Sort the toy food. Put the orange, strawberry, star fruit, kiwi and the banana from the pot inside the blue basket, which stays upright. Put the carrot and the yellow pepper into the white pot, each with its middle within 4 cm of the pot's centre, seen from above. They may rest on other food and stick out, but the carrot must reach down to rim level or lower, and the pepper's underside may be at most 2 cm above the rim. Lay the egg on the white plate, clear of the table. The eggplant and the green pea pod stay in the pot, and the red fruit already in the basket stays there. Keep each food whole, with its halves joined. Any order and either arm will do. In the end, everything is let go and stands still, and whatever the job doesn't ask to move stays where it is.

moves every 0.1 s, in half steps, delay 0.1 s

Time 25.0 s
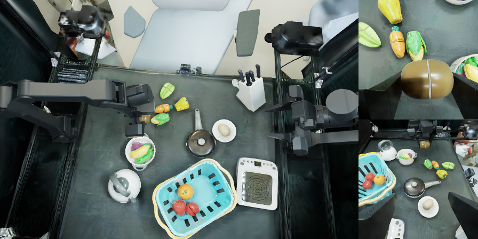C573 R565658300419558508509499600069 L471702317533594504499504400054

L588456387506544475500
L588460389504540478500
L590458387504538478500
L590462385504536476500
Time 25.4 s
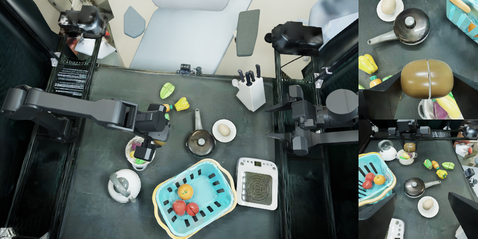C573 R565658300419558508509499600069 L489695295547588495470511405054

L588466385504534476500
L590470387502530478500
L590472387503526480500
L590478385501524480500
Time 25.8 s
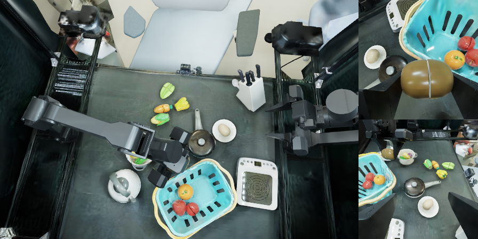C573 R565658300419558508509499600069 L508689272557581485452519414054

L588486383501522482500
L581498398499518486500
L570510409499514490500
L544524443500508494500
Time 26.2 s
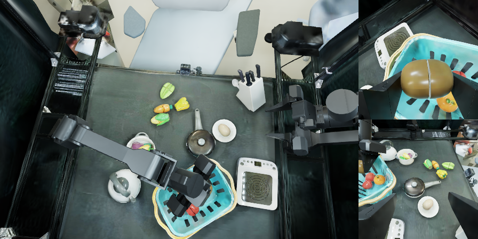C573 R565658300419558508509499600069 L525689250563574477442525422054

L524528470
L507520489
L504504498
L500496500
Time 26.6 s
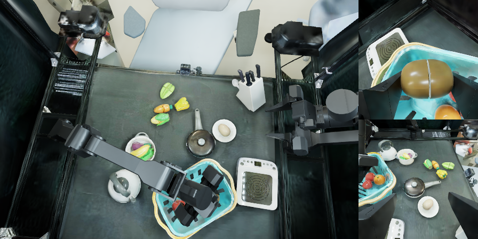C573 R565658300419558508509499600069 L529694245563574475441525424054

L500496500
hold
L500496500
hold
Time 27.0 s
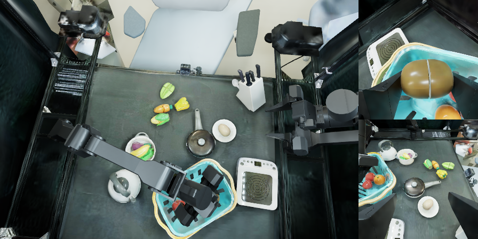C573 R565658300419558508509499600069 L529694245563573475441525424054

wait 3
L502520500502500504500
L502536500502502506500
L502576498505500512500
L500610498507500518500
L500610498505500512500
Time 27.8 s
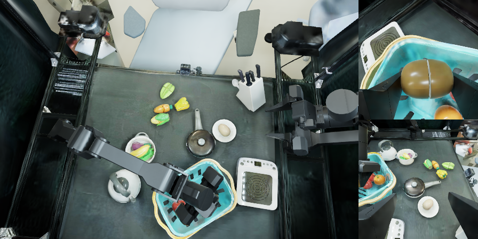C573 R565658300419558508509499600069 L529703244559577477439524424054

L500598498
L502566500
L500542500
L500520500500500500516
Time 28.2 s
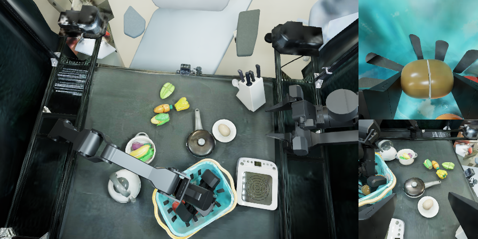C573 R565658300419558508509499600069 L529721245556580479438523425054

L500508500500500500516
L500502500500500500510
hold
hold
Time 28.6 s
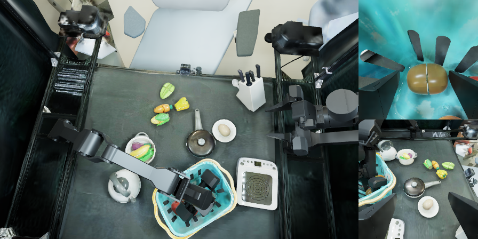C573 R565658300419558508509499600069 L529722245557580478439523425068

hold
L500478500
L500454500
L500408500498500494500
L498374500493500490500
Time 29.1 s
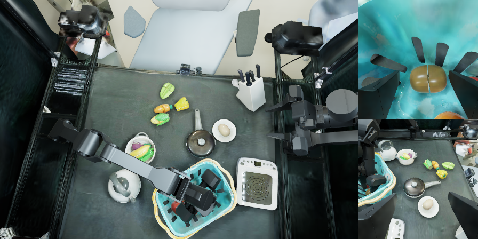C573 R565658300419558508509499600069 L529716245557580479439523425068

L469384520492490503500
L441408542491480517500
L404448565488468533500
L383472579487460543500
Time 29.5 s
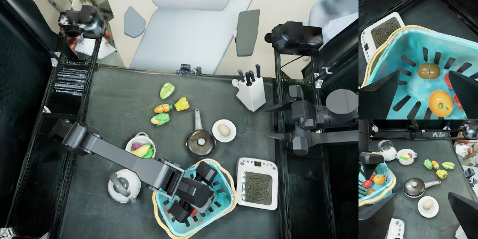C573 R565658300419558508509499600069 L521695250555581480445517418068

L374492587487452549495
L372504587490446551495
L372516585492440551488
L372526585493438549493
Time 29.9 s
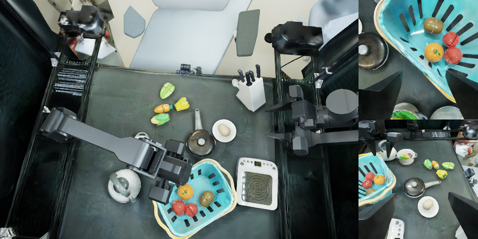C573 R565658300419558508509499600069 L496693267531594489475497403059

L376538583495438544493
L378546583497438540500
L395560570500448532500
L412570558502456524500
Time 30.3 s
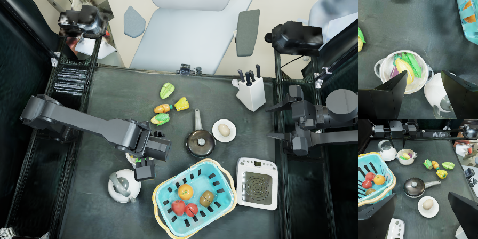C573 R565658300419558508509499600069 L472700284506600495519494402049

L450562532501476512500
L477548514500490504500
L496522502
L498508502
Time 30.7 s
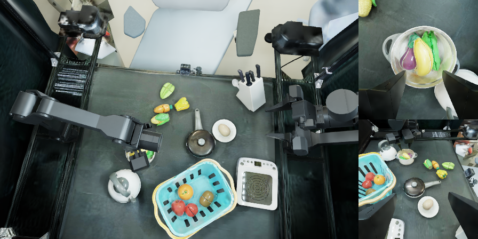C573 R565658300419558508509499600069 L462710290499600496535497406051

hold
hold
L502514498500494500500
L506530498500488500500
L508552497502486500500
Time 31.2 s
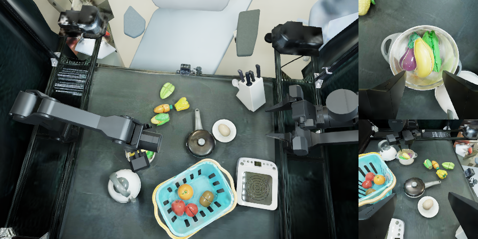C573 R565658300419558508509499600069 L462712289500600496537497407051

L508566497502486500500
L504554498502492502500
L502534498
L504516500500500498469
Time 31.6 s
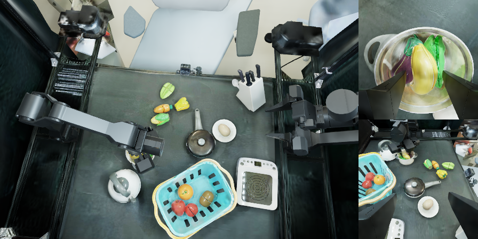C573 R565658300419558508509499600069 L463722289500600497544498410051

L496512500500502500469
L498510500500500500483
L498508500500500502493
L498506500500500502494
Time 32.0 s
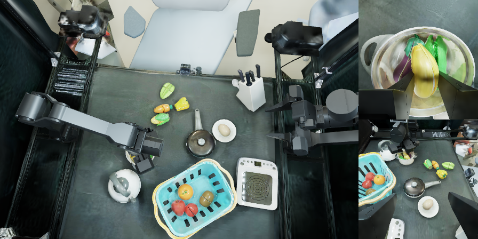C573 R565658300419558508509499600069 L463723289501600497543497410026

L498506502500500502494
L498506502
L496506502
L498506500
L498506500
L498506502
L498506500
L496506500
L496506502
L496508502
L498506500
L496486500
L498464500
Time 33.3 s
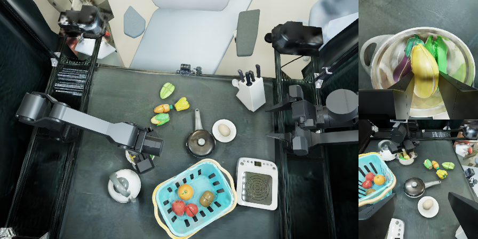C573 R565658300419558508509499600069 L464723289501600497544497410026

L508430497501516492490
L519406491501530480490
L552398472506556466504
L579402456509572455500
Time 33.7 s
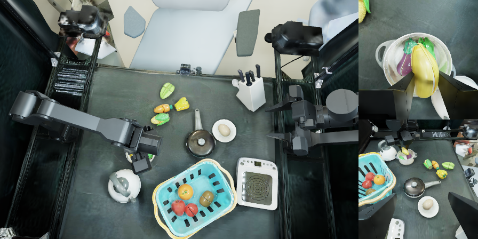C573 R565658300419558508509499600069 L466709287508600497530495405026

L600420443516584447500
L610438440520584442500
L616452436528580440490
L620456433532574440490
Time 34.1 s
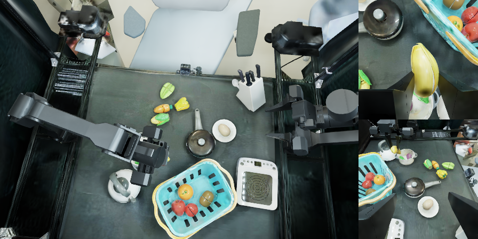C573 R565658300419558508509499600069 L486695276540591493473505404026

L621460431534564443504
L621458431534556447500
L621466429524534464500
L621470429513520479500
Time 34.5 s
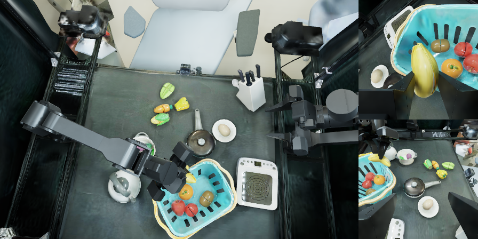C573 R565658300419558508509499600069 L511688262567574487443539428026

L608492438503508492500
L592510447
L556526466
L527532482
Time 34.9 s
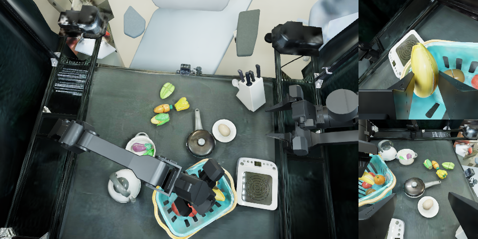C573 R565658300419558508509499600069 L531688251570570485441545433026

L508520495
L502508500
hold
hold
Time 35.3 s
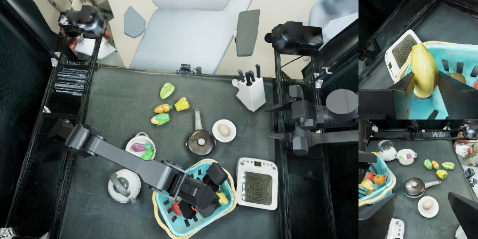C573 R565658300419558508509499600069 L533692249570570485441545433026

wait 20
L494518504506500506500
L491536511511498509500
L483568521517496517500
L478592528522494521500
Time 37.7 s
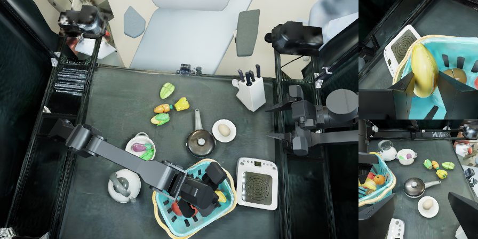C573 R565658300419558508509499600069 L532696251567573489440545434026

L487598519515496515500
L496600506506498506500
L502572500
L500546500
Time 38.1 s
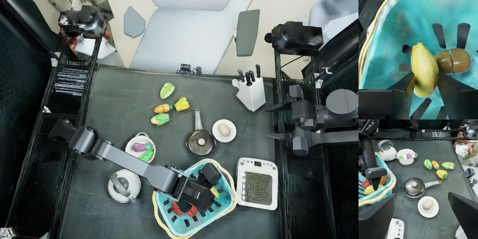C573 R565658300419558508509499600069 L529714254561579498438546437026

L500520500500502500516
L500510500500500500516
L500504500500500500511
hold
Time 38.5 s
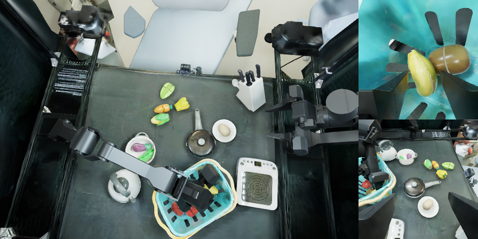C573 R565658300419558508509499600069 L529718254561579497438546437043

hold
L498504500
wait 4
L500476500
L500450500
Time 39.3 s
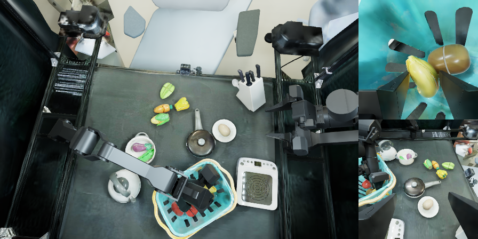C573 R565658300419558508509499600069 L529718254561579497438546437041

L498408500498500494500
L498376500495500490500
L486388531494494500500
L474414558493488511500
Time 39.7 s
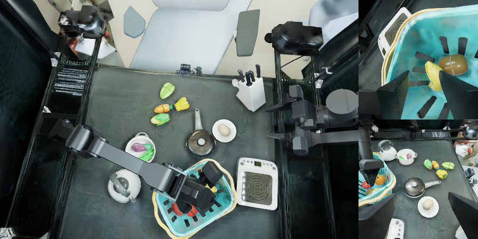C573 R565658300419558508509499600069 L529700255564577496440547436041

L455456601492476523500
L443480626488466529500
L436502641484458535500
L436514641483454539500
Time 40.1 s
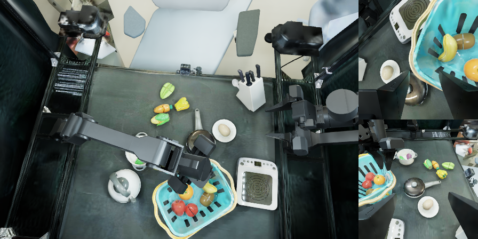C573 R565658300419558508509499600069 L520690276551586502447534422041

L436524639481450541500
L436530639479446540500
L435536635477442538508
L437542633477440538508
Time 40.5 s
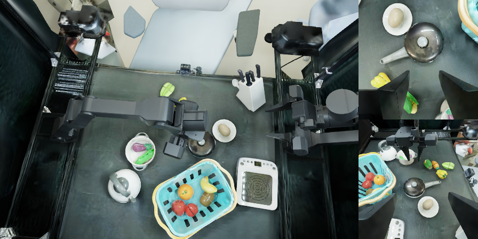C573 R565658300419558508509499600069 L507694304526597503473511404043

L439552631476438536500
L441558629478438530500
L448570608482448525500
L454576589485458521500
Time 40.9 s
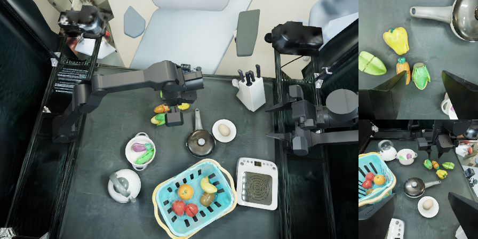C573 R565658300419558508509499600069 L495704330504600495515494401049

L472564550489476517500
L485550521493488515500
L496524502496498506500
L500508498
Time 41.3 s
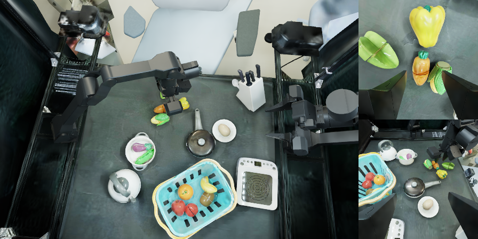C573 R565658300419558508509499600069 L489716339494599488531491405049

hold
hold
hold
L498516502506494504500
L498532504514490503500
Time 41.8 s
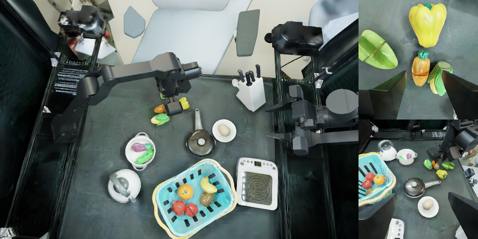C573 R565658300419558508509499600069 L489717339494599488531490406049

L496554504516488503500
L496566504516490503500
L496554502508494501500
L498534502
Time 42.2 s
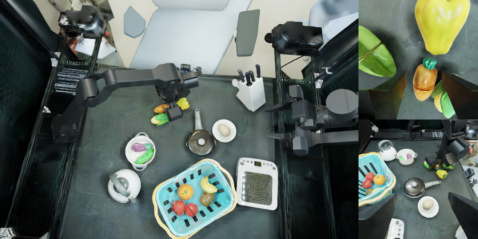C573 R565658300419558508509499600069 L489727339492600497538501407049

L500516500500500500477
L502508500502500500477
L500504500502500500490
L500504500500500500495
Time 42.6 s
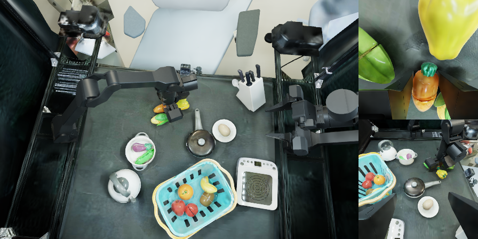C573 R565658300419558508509499600069 L488730340492600498538501408031

L500504500498500500495
L500502500500500502495
L498504500500500502505
hold
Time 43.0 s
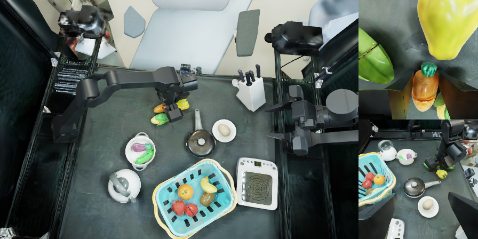C573 R565658300419558508509499600069 L488730339492600498538501408031

hold
hold
hold
L500480504500498500500
L501460508500494500500
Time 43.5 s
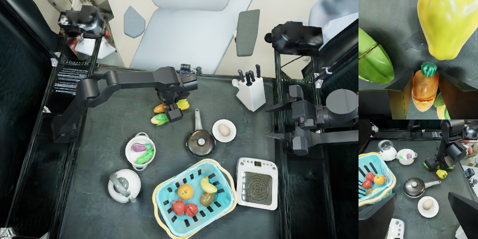C573 R565658300419558508509499600069 L488730340492600498538501408031

L495438492500492494500
L486428473499490492500
L473430434499488490500
L461436403497486488500
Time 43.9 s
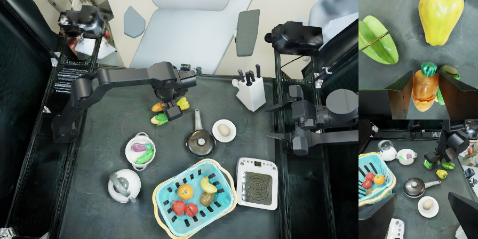C573 R565658300419558508509499600069 L486719336495600498544501410031

L455446381497486486500
L455452377495486484500
L453458373491490487500
L451460373489492487500
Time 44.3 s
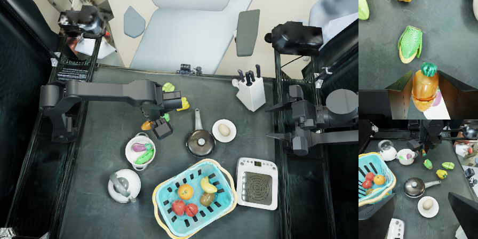C573 R565658300419558508509499600069 L478708313504600496551495414031

L456486389491500491500
L463506404493506492500
L480526445496504496500
L492530476
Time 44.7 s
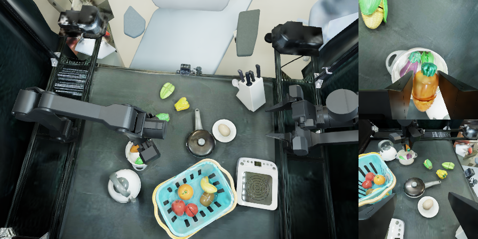C573 R565658300419558508509499600069 L470707292509599491551488415031

L500518498
L502504498
L502494500
L502496500
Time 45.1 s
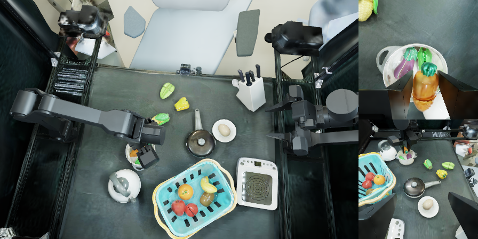C573 R565658300419558508509499600069 L469711290510599490551486415031

L502496502
L500496500
L502496500
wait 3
L500526500
L502552498
L500558500
L500548500
L500528500500500500517
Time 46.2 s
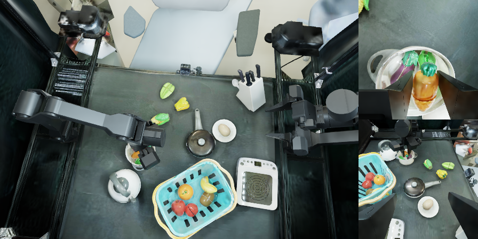C573 R565658300419558508509499600069 L469719290510599490551486415031

L500514500500502500517
L500504500500502500511
hold
hold
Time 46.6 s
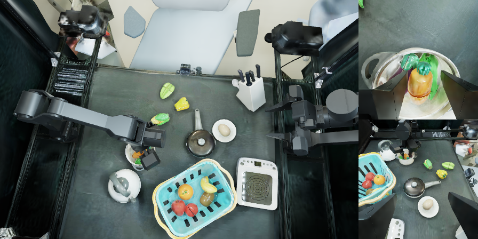C573 R565658300419558508509499600069 L469721290511599490550486415046

hold
L496480502
L496458504500498500500
L512448527502492500500
L528452550504486500500
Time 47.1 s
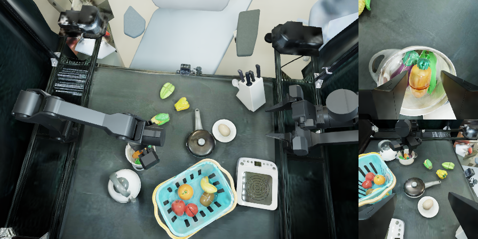C573 R565658300419558508509499600069 L469716291510599490551486415046

L556462584506480498500
L572474605510478499500
L581480617512480499517
L583482616514482499517
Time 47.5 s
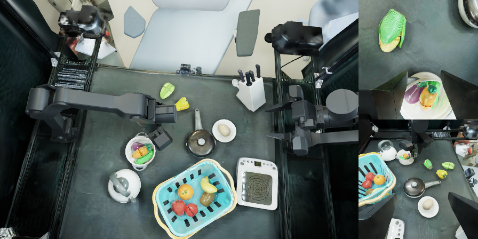C573 R565658300419558508509499600069 L480710308512599497562490422051

L583488618514484499522
L583492618512486501513
L571512601510490501507
L560530584508492501500
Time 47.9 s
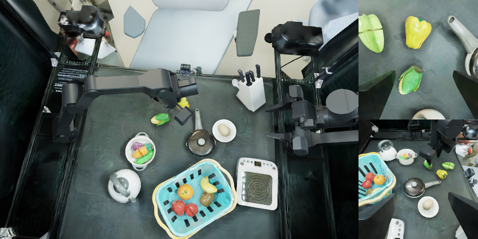C573 R565658300419558508509499600069 L497709331511599506570497429079

L538540549504496502500
L520536525
L507520508
L502508502
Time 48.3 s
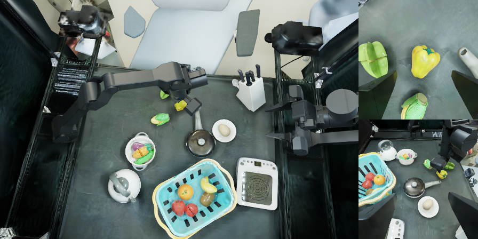C573 R565658300419558508509499600069 L503716340510599509572499430077

hold
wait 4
L502514504502504500500
L504530506502510500500
L507552508500514500500
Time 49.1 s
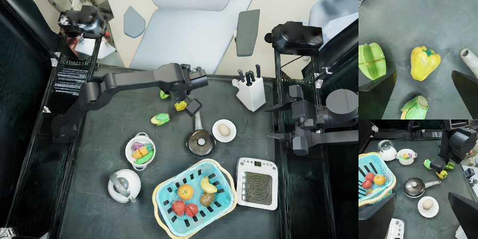C573 R565658300419558508509499600069 L504718341510599509570499429077

L509564509500514500500
L507552508502508500500
L502534504
L502514502500500500460
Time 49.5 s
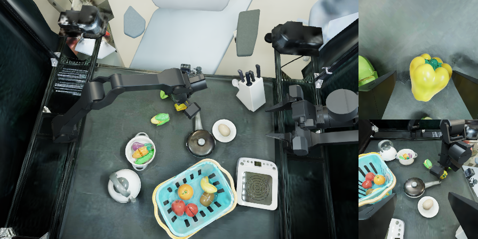C573 R565658300419558508509499600069 L505728342511599509565500424077

L500508502500500502460
L502502502500500500472
L500500500500500500490
L500500500500500500491
